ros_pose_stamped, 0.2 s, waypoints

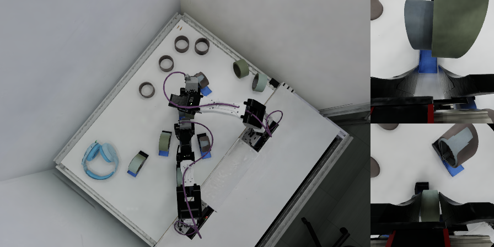R 392 -184 100, 32 -40 -86, -78 -62 0, 48. L 342 -73 25, 58 -64 -50, -73 -68 1, 54. Camera 292 -6 1184, 4 -6 -100, -78 -62 1
right_pose: {position: {x: 0.3925, y: -0.1844, z: 0.1001}, orientation: {x: 0.869, y: -0.418, z: 0.237, w: 0.115}}
right_gripper: {position: 0.0480}
left_pose: {position: {x: 0.3422, y: -0.0730, z: 0.0246}, orientation: {x: 0.794, y: -0.344, z: 0.458, w: 0.206}}
left_gripper: {position: 0.0544}

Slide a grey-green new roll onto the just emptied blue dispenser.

right_pose: {position: {x: 0.4028, y: -0.1746, z: 0.0971}, orientation: {x: 0.871, y: -0.416, z: 0.236, w: 0.110}}
right_gripper: {position: 0.0302}
left_pose: {position: {x: 0.3421, y: -0.0731, z: 0.0245}, orientation: {x: 0.793, y: -0.344, z: 0.458, w: 0.206}}
left_gripper: {position: 0.0299}
